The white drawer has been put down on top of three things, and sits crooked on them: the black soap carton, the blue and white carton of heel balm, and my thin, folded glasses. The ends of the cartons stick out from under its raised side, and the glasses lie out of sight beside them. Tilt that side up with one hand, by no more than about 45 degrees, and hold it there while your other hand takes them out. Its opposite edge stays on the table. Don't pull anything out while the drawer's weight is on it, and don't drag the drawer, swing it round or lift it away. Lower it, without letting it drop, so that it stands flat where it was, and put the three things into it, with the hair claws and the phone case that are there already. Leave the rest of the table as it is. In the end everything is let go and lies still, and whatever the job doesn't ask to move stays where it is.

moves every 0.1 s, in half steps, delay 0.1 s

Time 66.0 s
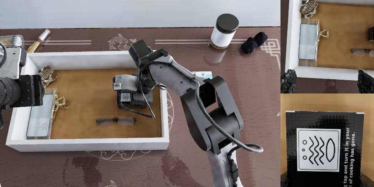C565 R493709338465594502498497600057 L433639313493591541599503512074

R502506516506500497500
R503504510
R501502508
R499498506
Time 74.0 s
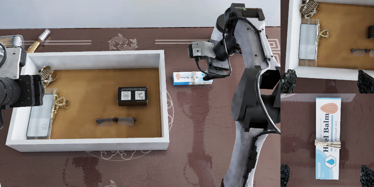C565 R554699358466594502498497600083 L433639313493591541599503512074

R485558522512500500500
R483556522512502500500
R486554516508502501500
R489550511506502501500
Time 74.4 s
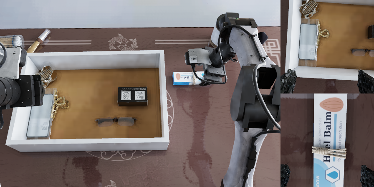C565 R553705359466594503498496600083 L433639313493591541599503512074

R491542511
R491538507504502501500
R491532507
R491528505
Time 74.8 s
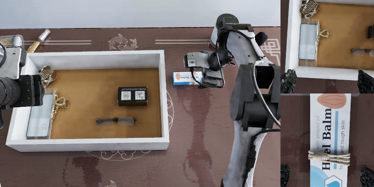C565 R553710359466594504498495600083 L433639313493591541599503512074

R491522505
R491518505
R491516505
R491516505
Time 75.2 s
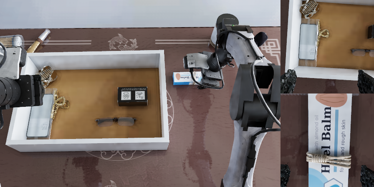C565 R553710359466594504498495600083 L433639313493591541599503512074

R492516503502502500495
R492512503502502500495
R496506503502502500492
R497502504500500500492
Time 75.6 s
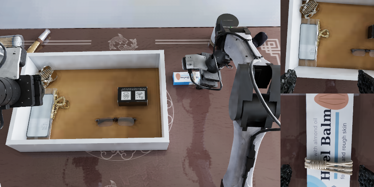C565 R551712359466594505499494600076 L433639313493591541599503512074

R500500502500500500492
R500500502500500500492
R502496502500500500492
R502496502500500500492
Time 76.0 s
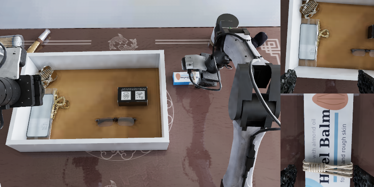C565 R551713359466594505499494600063 L433639313493591541599503512074

R500496502500500500492
R502496502500500500492
R500496502500500500492
R500496502500500500492
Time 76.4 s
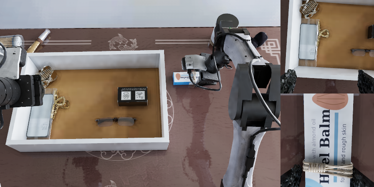C565 R551713359466594505499494600053 L433639313493591541599503512074

R502496502500500500492
R500496500500500500492
R500498498500500500492
R501500496498500502492
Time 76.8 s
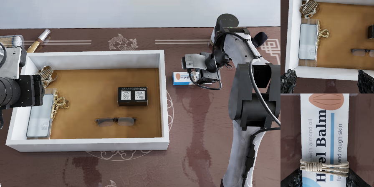C565 R551712360466594506499494600041 L433639313493591541599503512074

R501500496498500502492
R501498496498500500495
R501500496498500500495
R501476496500500500506
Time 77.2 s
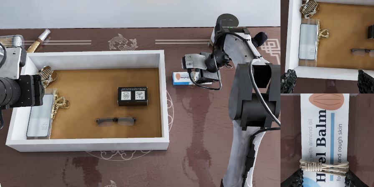C565 R551712360466594506499494600040 L433639313493591541599503512074

R501452496
R500414498506500501500
R500382500514500502500
R498356498520500503500
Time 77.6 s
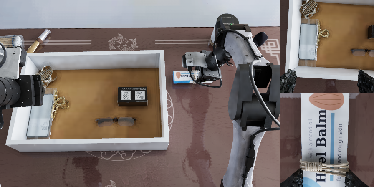C565 R551708360466594505499495600040 L433639313493591541599503512074

R494334497524500501500
R480336497526498501500
R467356492522500503500
R444392481514500504500
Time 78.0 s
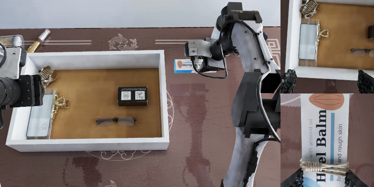C565 R549686361465592515499484599040 L433639313493591541599503512074

R426414478510500503500
R414432479510500503500
R412438482510502503500
R415444485512504504500
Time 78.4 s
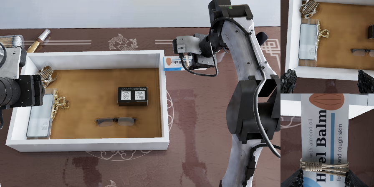C565 R535682358463592512496485599040 L433639313493591541599503512074

R417452487511506506500
R416458491511506506500
R416464495513506506500
R414466497513506506500
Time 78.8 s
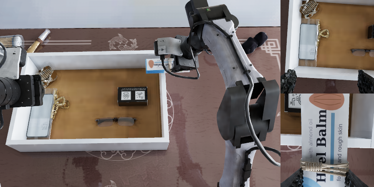C565 R522681354463592510496488599040 L433639313493591541599503512074

R413466499515506506500
R415466501515508506500
R415468505515508506500
R414468509515508506500
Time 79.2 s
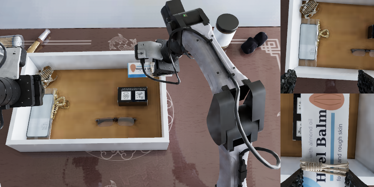C565 R506680349461592508496490599040 L433639313493591541599503512074

R411468515517506506500
R411472521517506506500
R411484521516508504500
R413494521514508502500
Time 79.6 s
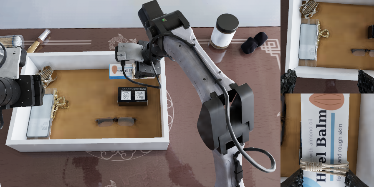C565 R492677347459591508496489599040 L433639313493591541599503512074

R413494519514508502500
R411490521514508504500
R411488521514508504500
R413498519512508504500
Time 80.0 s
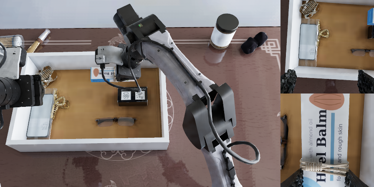C565 R479677346457590509496488599040 L433639313493591541599503512074

R418510513510508501500
R430532509506508497500
R438548510505508495500
R456562514503508492500
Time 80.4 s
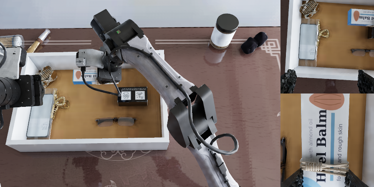C565 R466683343458590507496490599040 L433639313493591541599503512074

R469570520503508492500
R482572526505508493500
R488570531509506493500
R488546531512504498500
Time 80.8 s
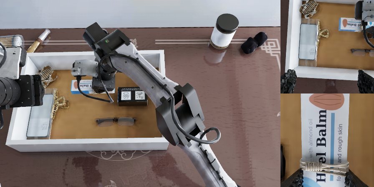C565 R464696342463593502497497600040 L433639313493591541599503512074

R488550527510504497500
R489552525510502497500
R491550523510502497500
R491550521509502495500
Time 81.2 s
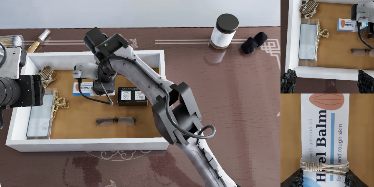C565 R464701343464593501498498600040 L433639313493591541599503512074

R491544521511502495500
R491538523510502497500
R489526525512502500500
R491522525514502500500
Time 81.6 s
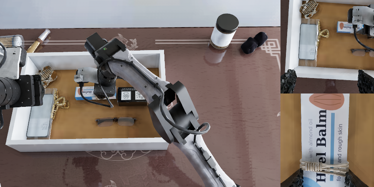C565 R464707342467594499497500600040 L433639313493591541599503512074

R491524525514502500500
R491526523512502500500
R493524521512502500500
R493524519512502500500
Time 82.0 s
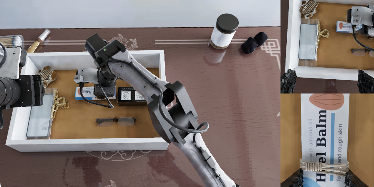C565 R463709343466594499498500600040 L433639313493591541599503512074

R493524519512502500500
R493518521512502500500
R493512521514502500500
R493512521512502500500
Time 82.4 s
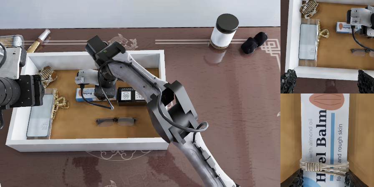C565 R463710343466594499498500600040 L433639313493591541599503512074

R493512519512502500500
R493510519512502500500
R493510519512502500500
R494508517510500499500
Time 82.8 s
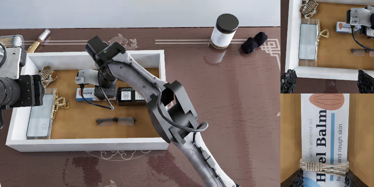C565 R463711343467594500498499600040 L433639313493591541599503512074

R496506516510500499500
R494506513508500501500
R494506513508500501500
R496504512506500501500
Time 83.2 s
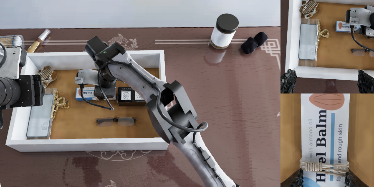C565 R463711344466594502498497600040 L433639313493591541599503512074

R499504510
R501504506
R504504503
R504504501
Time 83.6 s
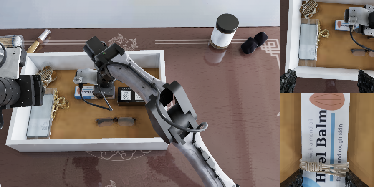C565 R462711345466594505498494600041 L433639313493591541599503512074

R506504499
R506504499
R504504497
R503502496
R503502494
R503502496
R503502496
R503502496498500498537
R503502494498500498537
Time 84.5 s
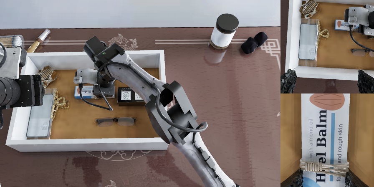C565 R462712346466594505498494600056 L433639313493591541599503512074

R503498496498500500521
R500500500500500500500
hold
hold
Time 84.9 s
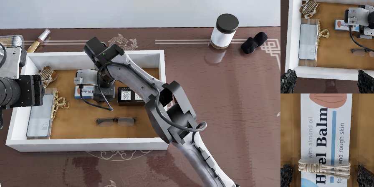C565 R462712346466594505497494600076 L433639313493591541599503512074

hold
R500488500
R500476500
R500458500
R500438500
R500410498501500504500
R503390494503500506500
R504378488507500509500
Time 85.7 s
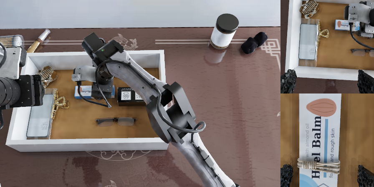C565 R461706347465594507497492600076 L433639313493591541599503512074

R504362486510500513500
R503338490516500518500
R503344492516500518500
R501338492517500520500
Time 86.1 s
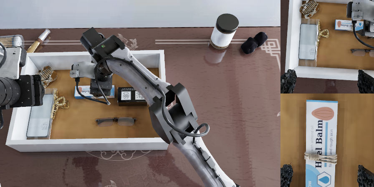C565 R461695347462592511497487599076 L433639313493591541599503512074

R502374488512500516500
R504400488508500513500
R504414488507500511500
R504416488507500511500
